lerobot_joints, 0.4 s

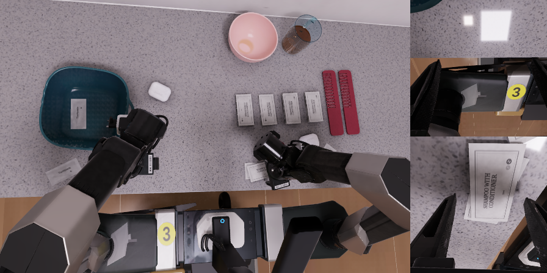R joints 50 108 -48 23 -5 127, 174 -130 33, 0 0 -100, -97 -23 0, 68. L joints -30 88 -54 49 4 -29, 186 240 123, 1 0 -100, 1 -100 0, 93. Camera 152 197 857, 14 -18 -97, -2 -98 18
{"right_j1.pos": 50.5, "right_j2.pos": 108.2, "right_j3.pos": -48.4, "right_j4.pos": 23.0, "right_j5.pos": -5.2, "right_j6.pos": 127.2, "right_grip.pos": 71, "left_j1.pos": -29.6, "left_j2.pos": 88.0, "left_j3.pos": -53.6, "left_j4.pos": 48.6, "left_j5.pos": 4.1, "left_j6.pos": -29.2, "left_grip.pos": 98}

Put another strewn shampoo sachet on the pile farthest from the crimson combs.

{"right_j1.pos": 50.6, "right_j2.pos": 110.0, "right_j3.pos": -45.7, "right_j4.pos": 18.9, "right_j5.pos": -5.3, "right_j6.pos": 127.6, "right_grip.pos": 72, "left_j1.pos": -29.6, "left_j2.pos": 88.0, "left_j3.pos": -53.6, "left_j4.pos": 48.6, "left_j5.pos": 4.1, "left_j6.pos": -29.2, "left_grip.pos": 99}
